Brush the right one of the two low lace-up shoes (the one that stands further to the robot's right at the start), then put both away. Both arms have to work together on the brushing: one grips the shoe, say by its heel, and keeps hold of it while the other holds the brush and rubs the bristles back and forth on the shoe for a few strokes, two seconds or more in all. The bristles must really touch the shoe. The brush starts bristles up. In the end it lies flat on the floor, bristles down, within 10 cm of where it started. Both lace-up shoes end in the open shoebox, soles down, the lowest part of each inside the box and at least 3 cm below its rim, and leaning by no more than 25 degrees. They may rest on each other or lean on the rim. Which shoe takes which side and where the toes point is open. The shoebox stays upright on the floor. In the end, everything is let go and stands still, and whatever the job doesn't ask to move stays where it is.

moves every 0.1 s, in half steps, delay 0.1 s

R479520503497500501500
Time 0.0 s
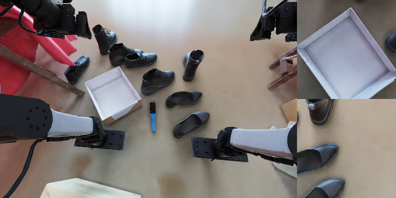C563 R586565331505586550600499492094 L439567344504589545600500491094

R456540509496500505500
R429562512495502506500
R417564513498508505500
R412560510502514505500
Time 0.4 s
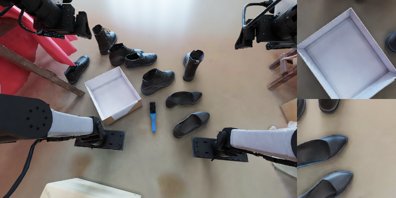C563 R577575332500590543600501497094 L439567344504589545600500491094

R414558511504518506500
R415562508504520506500
R417564504504520506500
R415564499504520506500
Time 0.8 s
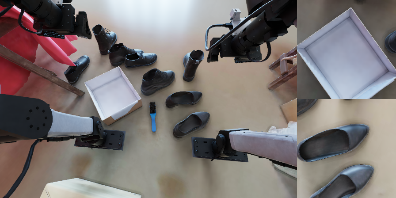C563 R561588331499593536600502498094 L439567344504589545600500491094

R415564494503522508500
R415566490501522507477
R416570486499522506477
R417578480496520505468
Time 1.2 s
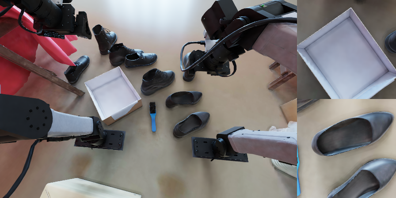C563 R545600327498594533600504496078 L439567344504589545600500491094

R417584475495520502479
R418586467493520501487
R420584464493520501500
R423584456493520501500
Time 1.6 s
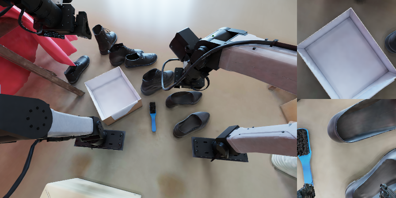C563 R531614320499596526600503494050 L439567344504589545600500491094

R426584451494520499500
R431586444494518499500
R434588442494518499500
R439588435495512498500
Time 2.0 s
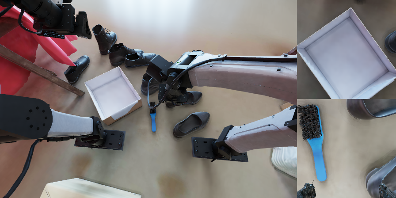C563 R518628311501598520600501492049 L439567344504589545600500491094

R442588430496506498500
R446588425498496499500
R451588423499488502500
R460584433499486502500
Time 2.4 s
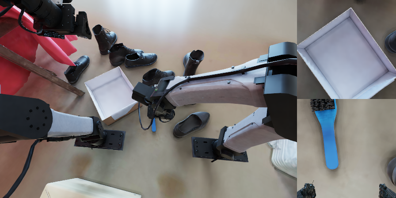C563 R508642299502598518600499497049 L439567344504589545600500491094

R466582445499486502500
R476574465501492503500
R486570478
R496558489
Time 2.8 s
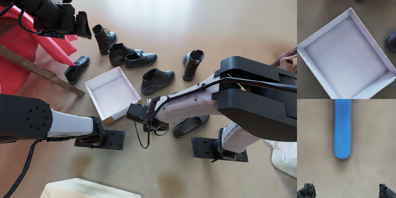C563 R503654290500598518600499507049 L439567344504589545600500491094

R498552495
R502534496
R504520495
R508512493
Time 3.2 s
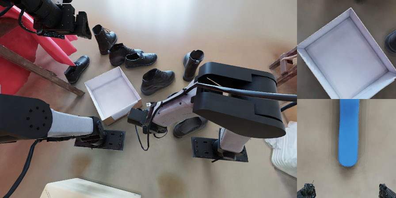C563 R502661290498598519600501507049 L439567344504589545600500491094

R510510492
R515510491498502495500
R518510490496502494500
R518510490496502494500
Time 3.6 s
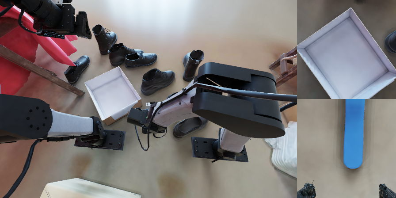C563 R501661290496598519600502507049 L439567344504589545600500491094

R518510490496502494500
R518510490496502494500
R518510490497502492500
R518510490497502492500
R518510490496502494500
R518508490496502494500
R516508490496502494500
R515508491498502495500
R512506492498502495500
R512506492498502495500
R512506492498502495500
R512506492498502495500
R512506492498502495500
R512506492498502495500
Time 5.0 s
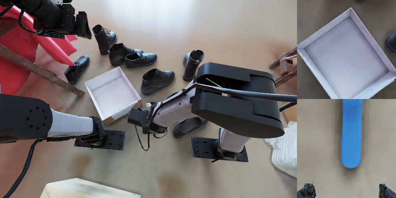C563 R501661290497598519600502507049 L439567344504589545600500491094

R511506494
R511504496
R511502496
R511502496
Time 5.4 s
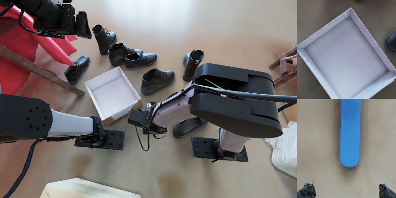C563 R502662290498598519600501506049 L439567344504589545600500491094

R511502496
R510502498
R508502497
R508502497
R505504498511500496500
R505508498523500497500
R504514502536500499500
R501516512546502501500
R496526524542506504500
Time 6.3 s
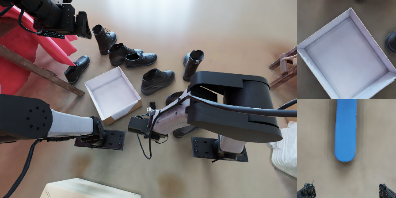C563 R503664287500597526600498509049 L439567344504589545600500491094

R490532533534506507500
R488538536525508507500
R489540534518506508500
R487536529514504508500
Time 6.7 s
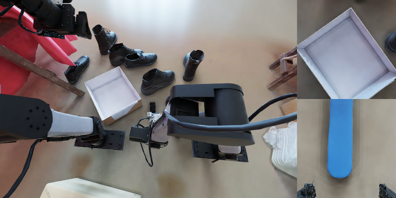C563 R504671288501593538600496508049 L439567344504589545600500491094

R487532529512502508500
R487524525510502507500
R488518525509502504500
R489508524509502504500
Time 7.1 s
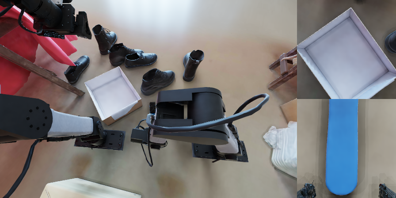C563 R504678289499592539600497507049 L439567344504589545600500491094

R489500524509502504500
R490496522507500503500
R493496521508500501500
R495496520506500501500
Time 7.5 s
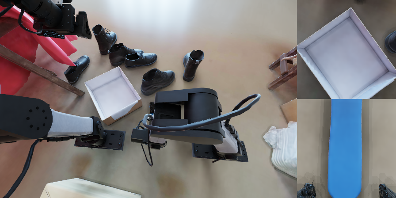C563 R503679290498592540600499507049 L439567344504589545600500491094

R496496518506500501500
R496496518507500499500
R496496518507500499500
R496496518507500499500
R496496518507500499500
R496496518507500499500
R494496517506500501500
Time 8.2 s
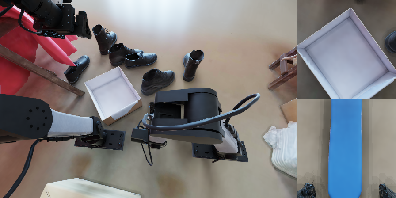C563 R503679290498592540600499507049 L439567344504589545600500491094

R494496513
R492496507
R491496505
R492498503
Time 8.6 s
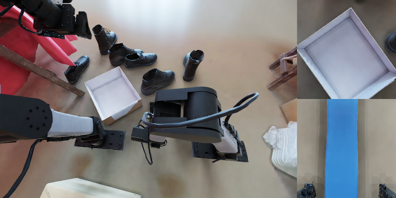C563 R503678292499591542600498506049 L439567344504589545600500491094

R492498503
R492498503
R492498503
R492498503
R492498503
R493498501
R495498502
hold
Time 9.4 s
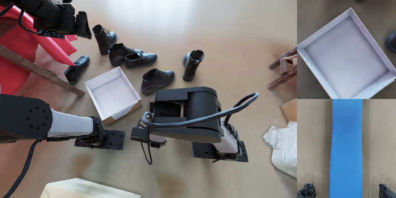C563 R502678292498590543600499507049 L439567344504589545600500491094

hold
hold
R500500500500500500460
R500500500500500500460
R500500500500500500472
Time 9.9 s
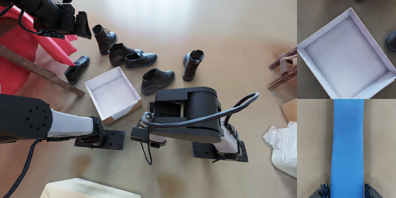C563 R502678292498590543600499507026 L439567344504589545600500491094

R500500500500500500479
R500500500500500500479
R500500500500500500479
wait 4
R500472500 L501510527507514510500
R500446500 L504518554511528518500
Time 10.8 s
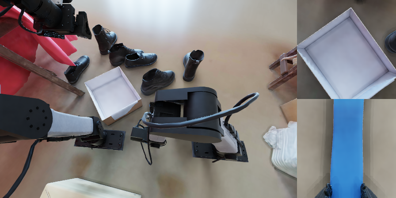C563 R502678292498590543600499507022 L439567344504589545600500491094

R501408498498500499490 L510540575512540523500
R502376496496500500490 L514552585510546526500
R509358489486500496490 L516562586509548528500
R525360478479498488490 L519562588509548528500
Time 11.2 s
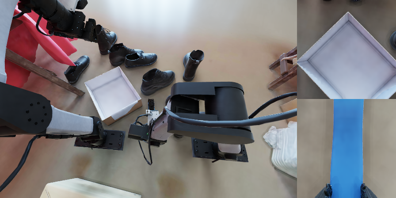C563 R500666293495590543600503507022 L442575352505590544596507474094

R536368459466496482490 L522560587509548528500
R545374444458494481490 L523560590510550526500
R554388424449494477490 L525564586510550526490
R558398410445494477490 L526566584510550526490
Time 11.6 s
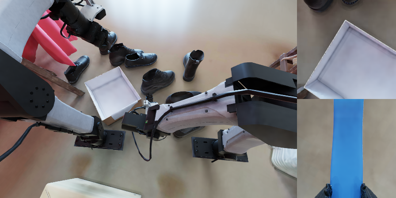C563 R498645290494594533600503507022 L446587362505591542587517453092

R560412398440492477490 L529566581509550528471
R561420389439492479490 L533566583509550528477
R561428380437492480490 L533568581507550527471
R557432374436492482490 L534570579507550527483
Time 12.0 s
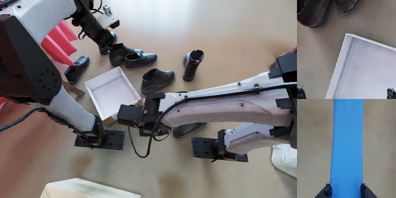C563 R502633279501599510600498510022 L451599373504591541571526434058

R555440369435492484490 L535570577508548526490
R551442363435492484490 L538566576508550526500
R549446362434494485490 L541564578509548524500
R549448362433496487490 L544560582509548524500
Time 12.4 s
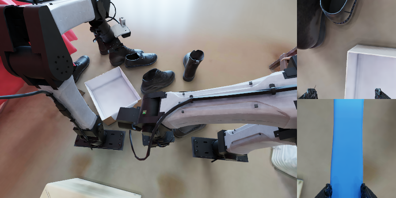C563 R507628265509598485599493514022 L457613381504593538550531419045

R549452364433496487490 L548554588513544519500
R550456365431496486490 L551552591514540517500
R558464368430496484490 L555556591514532513500
R564470373429498481490 L559564593513528510500
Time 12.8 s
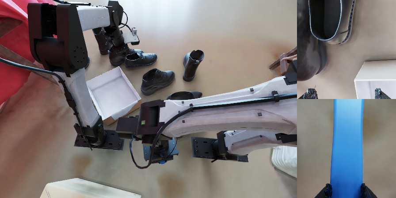C563 R509625251511593464598495519022 L463624389504593536532533411045

R563474379430498479490 L553564581513520506500
R555476384429498481490 L545562571512516503500
R547482392429498483490 L529554553510510502500
R541486400428500485490 L519548541510508502500
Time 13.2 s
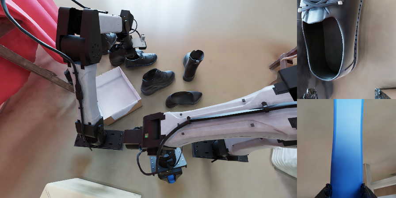C563 R516624236519579442597494523022 L471637398505593537521535409045

R537488409427500487490 L511542525506506501500
R531486417428502489490 L507540514504504502500
R528486429428502489490 L506532507
R526484437428502489490 L504528502
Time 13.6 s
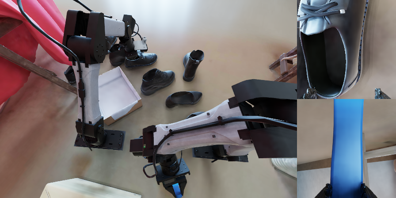C563 R522628224527556422596494528022 L473644402505592539520537409045

R525484450428504489490 L503526499
R525482459428506489490 L503524499
R524472467433508487490 L503524497
R512464475440510486490 L502524496497504503500
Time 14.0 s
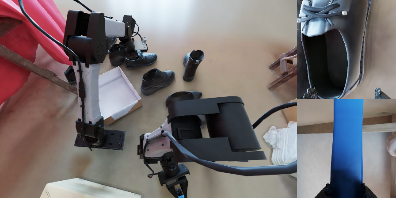C563 R527633219533530411594498534022 L473644402506592539520538410045

R497452479458514492490 L503524497497504503500
R490448484473516492490 L503524497497504503500
R489446486485516489490 L502524496498504504500
R488452488490514482490 L502522496
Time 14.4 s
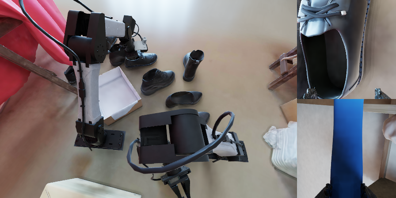C563 R529634218535514407593508536022 L473644402506592539520537409045

R488458488494514480490 L502520496
R488460488495514478490 L503520497
R490462489495514478490 L503518499
R490462489496514476490 L503518499
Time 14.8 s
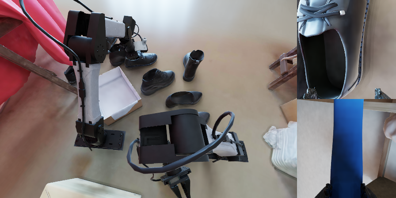C563 R529633218534513407593510535022 L473645402506592539520537409045

R490462489496514476490 L503518499
R490464489497514477490 L503518499
R490464489497514477490 L503518499
R490464489497514477490 L503516497
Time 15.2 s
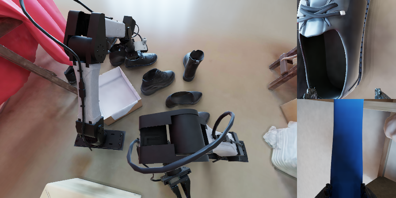C563 R529632218534513407593511535022 L473645402506592539520538409045

R490464489497514477490 L503514497
R492464490497514477490 L501508498
R492464490497514477490 L500504500
R492464490497512477490 L498504499
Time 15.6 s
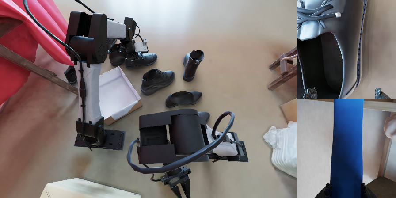C563 R529632218534513407593511535022 L473646402505592539518537409045

R492464490497512477490 L499504497
R492464490497512477490 L499504497
R492464490497514477490 L499504497
R492464490497514477490 L499504497
R491466491497512477490 L499504497
R494468493497510477490
R494468493497510477490
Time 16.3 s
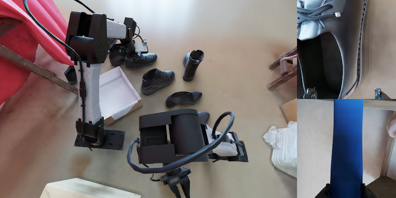C563 R528632218532512406594510534022 L473647402505592539518537409045

R494470493498510479490
R494470493498510479490
R494472493498510479490
R494472493498510481490
R494484493498510481508 L501514507
R494496495498510481500 L502528514502498501500
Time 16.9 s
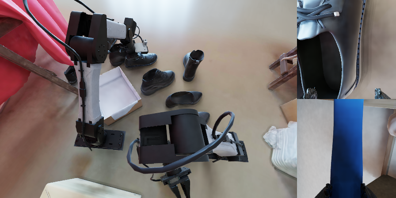C563 R528631218532511406594509533022 L473647402505592539518537409045

R493514497499510482500 L502546521
R492530499498508486500 L502550525
R488540503499508493500 L501544531
R487544509497508497500 L502534540506498496500
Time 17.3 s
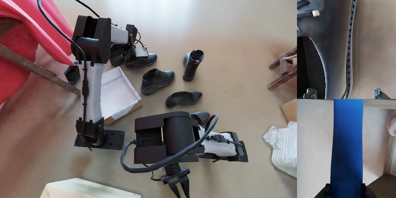C563 R528636218533510406594505533023 L473657401504593536518534408045

R485540524498508499500 L498528548508498497500
R484544535498506504500 L499528550508500497500
R481554546501502512500 L496538538
R485564552503496517500 L492530532
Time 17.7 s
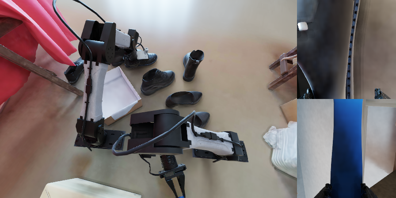C563 R525639222527507404596499527023 L473665405503593537517536408045

R487570558503494521500 L493520525
R489574559505494522500 L494514524
R490576557510494522500 L497504521
R487574553512494521500 L498496519
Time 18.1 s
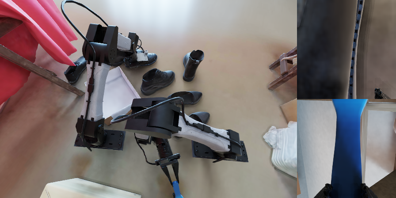C563 R522644231527508404596499527023 L473670407503593537517536408045

R485572548521494522500 L499492517
R482570545528498520500 L498490514
R484562539536500517500 L500488515
R483554538544502514500 L500488515
